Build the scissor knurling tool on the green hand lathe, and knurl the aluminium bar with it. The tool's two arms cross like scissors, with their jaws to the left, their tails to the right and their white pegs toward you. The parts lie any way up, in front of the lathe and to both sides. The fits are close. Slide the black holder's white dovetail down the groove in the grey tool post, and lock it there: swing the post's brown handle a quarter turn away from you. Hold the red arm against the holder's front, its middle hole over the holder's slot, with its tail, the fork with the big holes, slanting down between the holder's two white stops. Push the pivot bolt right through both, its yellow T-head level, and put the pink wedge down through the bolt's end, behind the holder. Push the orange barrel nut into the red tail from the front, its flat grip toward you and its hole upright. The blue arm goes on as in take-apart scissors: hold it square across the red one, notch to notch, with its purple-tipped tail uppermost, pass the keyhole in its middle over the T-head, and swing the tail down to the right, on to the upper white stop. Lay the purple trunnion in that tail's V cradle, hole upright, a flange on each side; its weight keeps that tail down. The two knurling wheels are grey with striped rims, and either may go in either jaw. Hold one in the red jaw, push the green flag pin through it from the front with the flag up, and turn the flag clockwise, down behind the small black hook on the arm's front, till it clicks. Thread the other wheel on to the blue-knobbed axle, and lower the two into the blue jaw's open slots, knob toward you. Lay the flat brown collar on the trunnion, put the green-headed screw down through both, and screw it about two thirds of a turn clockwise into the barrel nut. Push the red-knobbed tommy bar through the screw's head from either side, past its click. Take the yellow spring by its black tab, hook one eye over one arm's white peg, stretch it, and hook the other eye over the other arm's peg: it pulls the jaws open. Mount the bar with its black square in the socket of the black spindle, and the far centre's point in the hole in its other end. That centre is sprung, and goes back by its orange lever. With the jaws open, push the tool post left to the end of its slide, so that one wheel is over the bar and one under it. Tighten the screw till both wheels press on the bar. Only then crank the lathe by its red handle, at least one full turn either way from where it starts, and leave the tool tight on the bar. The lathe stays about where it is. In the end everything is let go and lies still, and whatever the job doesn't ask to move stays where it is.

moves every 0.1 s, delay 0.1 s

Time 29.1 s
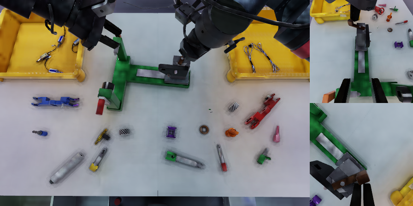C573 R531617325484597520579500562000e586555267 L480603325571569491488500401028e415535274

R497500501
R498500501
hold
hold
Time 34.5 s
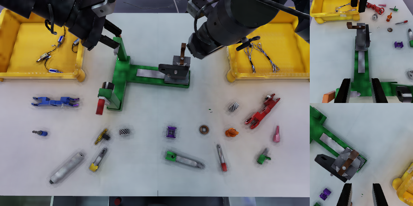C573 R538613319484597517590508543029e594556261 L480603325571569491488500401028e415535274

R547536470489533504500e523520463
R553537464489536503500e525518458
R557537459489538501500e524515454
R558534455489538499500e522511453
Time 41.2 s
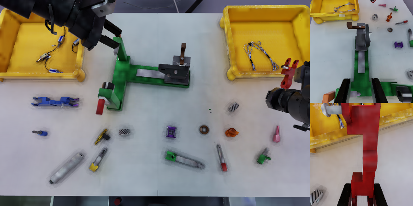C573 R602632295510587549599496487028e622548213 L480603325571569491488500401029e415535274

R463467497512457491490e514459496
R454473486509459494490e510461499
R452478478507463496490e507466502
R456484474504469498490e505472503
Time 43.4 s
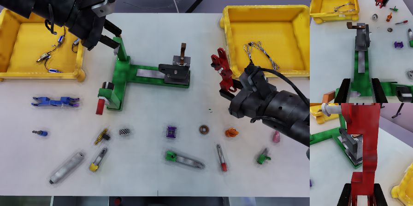C573 R545616298439551560565490575028e622547221 L480603325571569491488500401029e415535274

R421501498506477511490e476534536
R416503489505472508490e471531542
R415506478504468504490e465527545
R417512467504464499490e460522549
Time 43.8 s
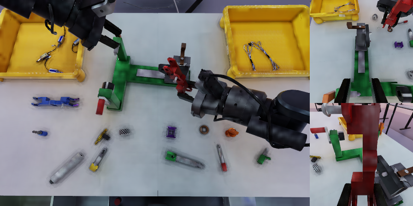C573 R512618292414540533532492594028e610559237 L480603325571569491488500401029e415535274

R427517461504463494490e456514551
R442524459505463489490e453506550
R458530462506463484490e450498549
R476535470509465479490e448491546
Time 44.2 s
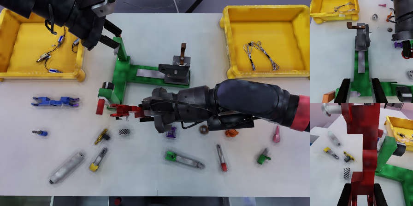C573 R489628276414550492483487598028e594563254 L480603325571569491488500401029e415535274

R493538484512467475490e448485541
R508537500515471472490e449481535
R518531518518475471490e452477529
R523523533520479472490e454476523
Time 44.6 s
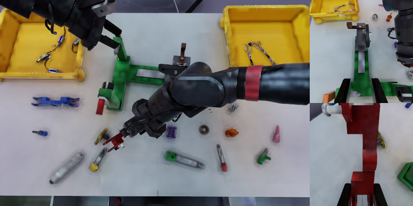C573 R489644271450582471437489577028e573558270 L480603325571569491488500401029e415535274

R524513545522483474490e458475518
R523504550522486477490e463477513
R519496550520489480490e469479509
R515491544517493484490e475483506
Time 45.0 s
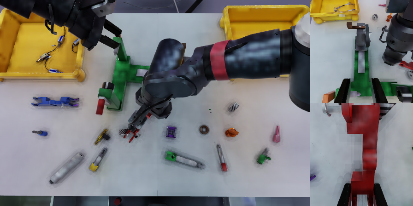C573 R501649291493600495417497556028e556548277 L480603325571569491488500401029e415535274

R509490534513495489490e483487503
R505493521508497494490e490493502
R501497509503499498490e496497501
R500499503
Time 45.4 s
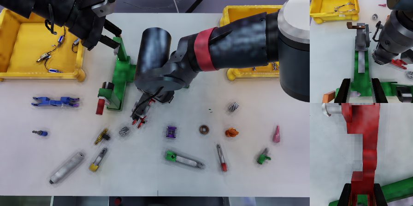C573 R504646301503600507415499552028e550544278 L480603325571569491488500401029e415535274

hold
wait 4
R500502500
R500503500
R500504499
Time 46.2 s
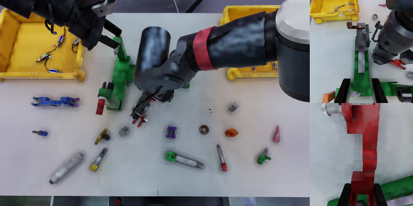C573 R504646301504600508415499552028e550545278 L480603325571569491488500401029e415535274

R500505499e504511496
R500505499e505512496
R500504498
R500503500
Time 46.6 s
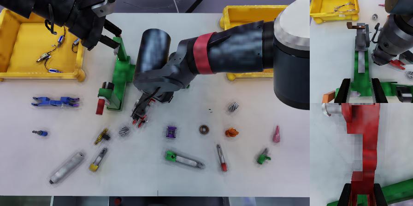C573 R504648301504600507415499552028e550547277 L480603325571569491488500401029e415535274

R500503500
R500503499
R499503499
R499504500
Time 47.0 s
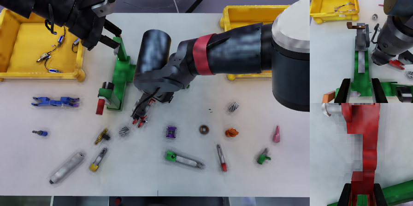C573 R504649301504600507415500552028e550548277 L480603325571569491488500401029e415535274

R500504500
R500503499500499500490e503507497
R500503499e503507497
R500504499
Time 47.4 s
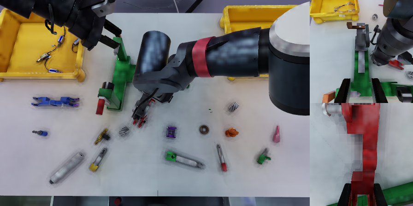C573 R504650302504600508414500551028e550549276 L480603325571569491488500401029e415535274

R500503500
R499502499
hold
hold
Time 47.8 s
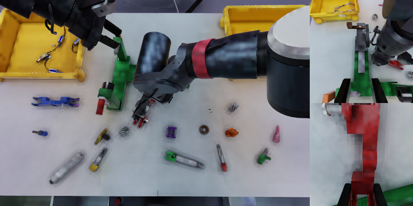C573 R503650301504600507414500551028e550550276 L480603325571569491488500401029e415535274

hold
R500501499500500501517
R500501500500500500517
R501500500499500500514
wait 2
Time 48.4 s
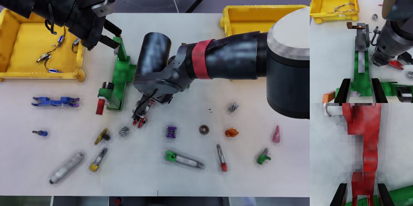C573 R503651301503600507414499551043e550551276 L480603325571569491488500401029e415535274

hold
hold
R500477499
R499453498
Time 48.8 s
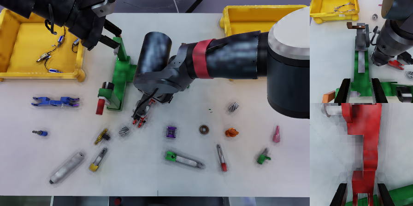C573 R504648300504600506414500551044e551549276 L480603325571569491488500401029e415535274

R498465504
R499490504
hold
hold
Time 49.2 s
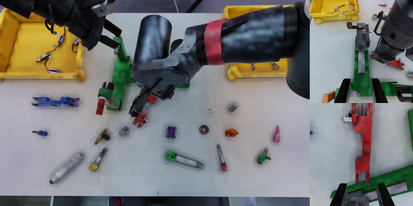C573 R503639301503600507414499551044e554543279 L480603325571569491488500401029e414535274

L501501500e500501500
L502502500501498498500e497503497
L503504499501496495500e493506494
L503506497501494492500e489509491
L502508498502492491500e486512487
L500509498502490491500e483513484
